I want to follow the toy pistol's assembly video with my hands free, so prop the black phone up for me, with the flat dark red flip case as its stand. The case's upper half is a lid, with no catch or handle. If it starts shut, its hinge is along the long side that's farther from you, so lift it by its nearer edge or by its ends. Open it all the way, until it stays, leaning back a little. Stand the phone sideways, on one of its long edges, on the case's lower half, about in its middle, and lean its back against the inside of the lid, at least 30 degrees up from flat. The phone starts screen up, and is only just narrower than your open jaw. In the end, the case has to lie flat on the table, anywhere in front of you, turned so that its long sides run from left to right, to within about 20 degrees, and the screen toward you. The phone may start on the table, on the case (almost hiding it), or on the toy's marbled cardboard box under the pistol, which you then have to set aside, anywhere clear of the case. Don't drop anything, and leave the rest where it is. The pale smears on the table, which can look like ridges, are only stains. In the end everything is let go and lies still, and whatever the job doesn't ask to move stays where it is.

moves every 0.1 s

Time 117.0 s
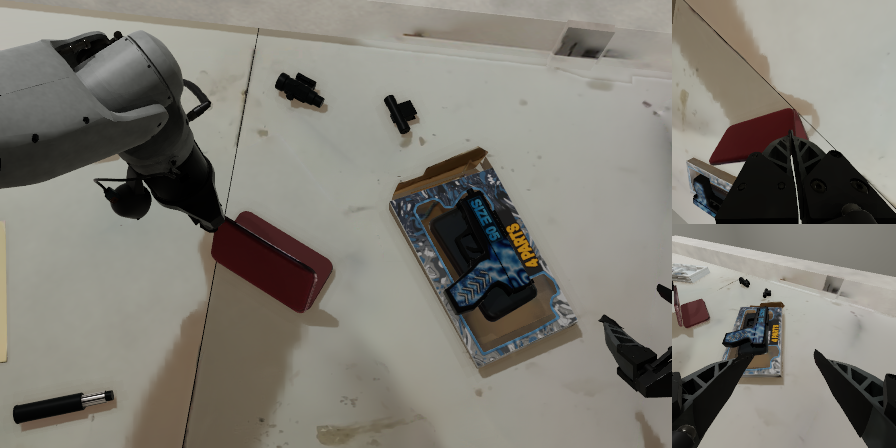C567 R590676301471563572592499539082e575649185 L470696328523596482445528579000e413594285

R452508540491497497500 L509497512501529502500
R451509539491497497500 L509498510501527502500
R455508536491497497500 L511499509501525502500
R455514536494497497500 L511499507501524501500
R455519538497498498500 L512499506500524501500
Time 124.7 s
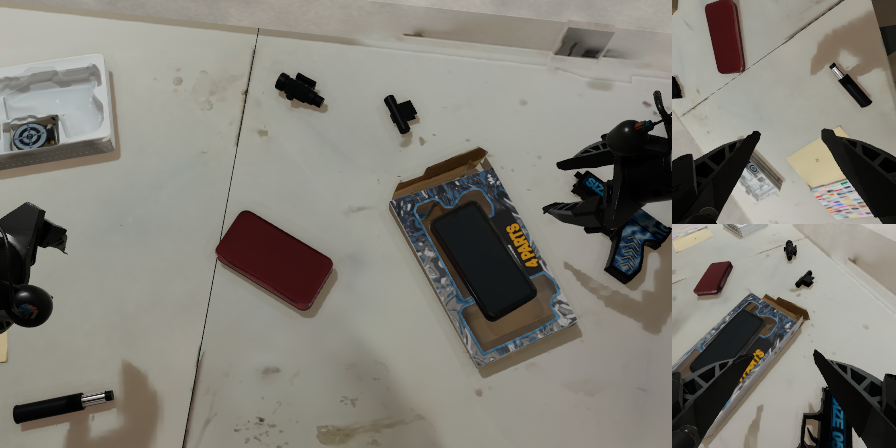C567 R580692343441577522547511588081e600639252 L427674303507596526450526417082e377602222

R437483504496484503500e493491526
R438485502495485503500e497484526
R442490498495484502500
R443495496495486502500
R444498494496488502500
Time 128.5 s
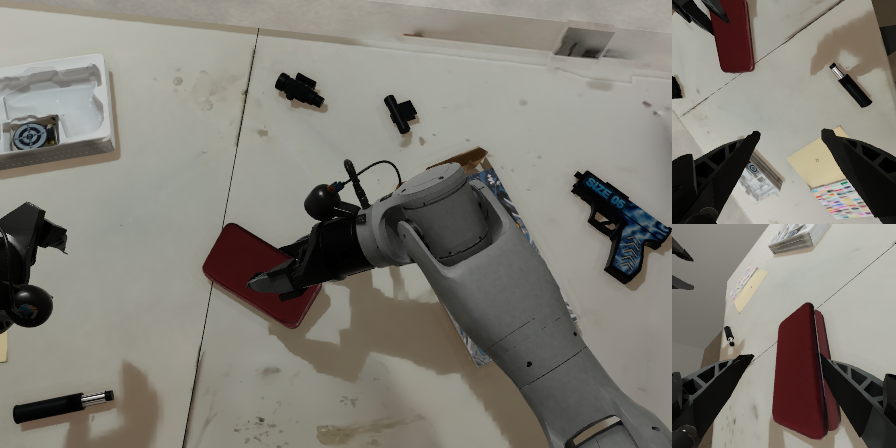C567 R483700315419559496541561568082e577659250 L427674303507596526450526417082e377602222

R488482484498502502500e519490500
R488483480506499496500
R486483478511499493500
R482486471513498492500
R482491469515498491500
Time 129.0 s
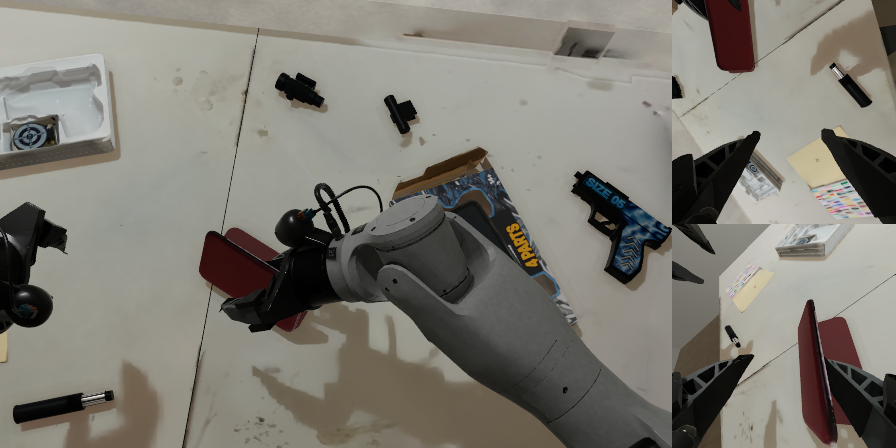C567 R478694307425566505547547574082e584656248 L427674303507596526450526417082e377602222

R481494467513498493500
R481497469511498494500
R484499474508499495500e498502497
R486500477506499497500
R492500488503499499500
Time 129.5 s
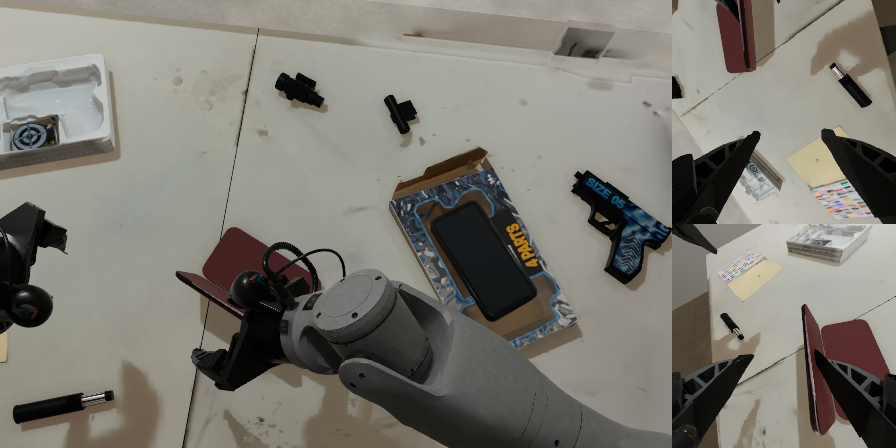C567 R470693294433572519551525582082e584658244 L427674303507596526450526417082e377602222

R495499493
R498499498
R498499498
R498499498
R498499498
hold
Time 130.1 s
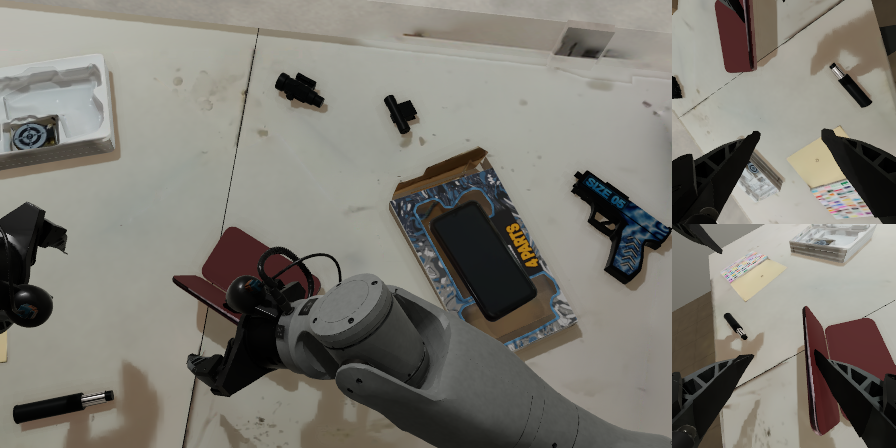C567 R469693293433572518550526582082e583658244 L427674303507596526450526417082e377602222

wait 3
R503500504
R506500508
R509495510
R510490508e514486514
R514478503e518482514
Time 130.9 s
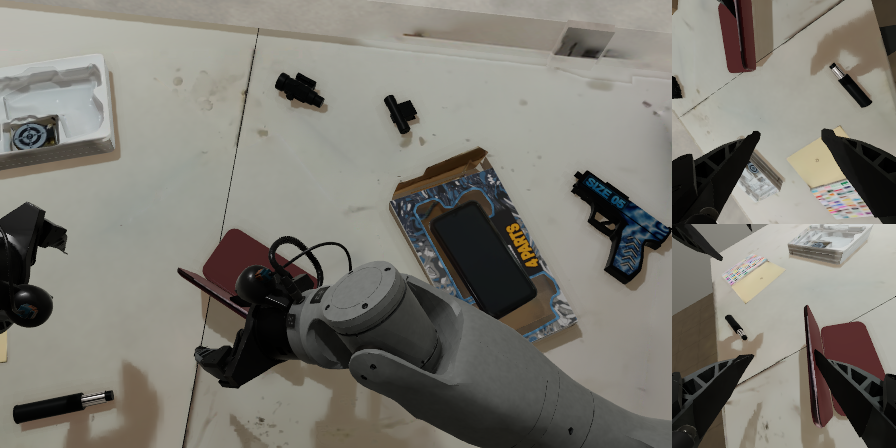C567 R473689295432572517550528582082e588654246 L427674303507596526450526417082e377602222

R518469502
R530474508503504498500
R543483515504508496500e531473494
R554494517503510494500e539464488
R561498522504512494500
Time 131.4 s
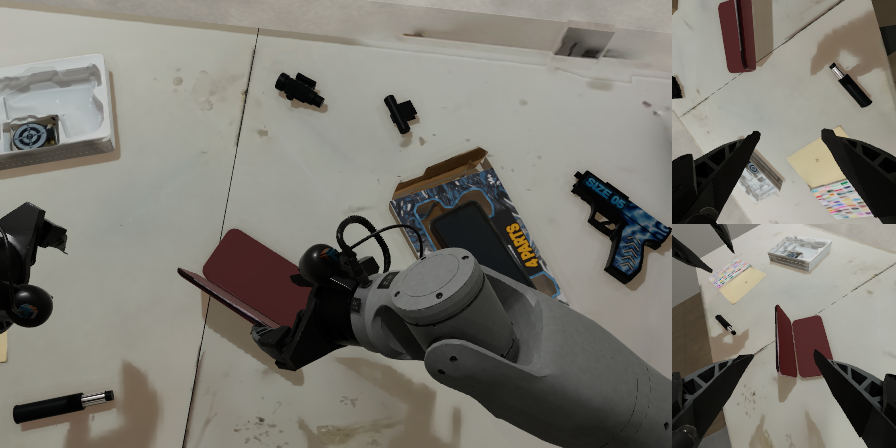C567 R493681300439575527560521577082e602641244 L427674303507596526450526417082e377601222

R564501523504513494500
R564501521504513493500
R561502520504513493500 L513503499
R558504519503512494500 L527506499
R554507517503512494500 L542510496
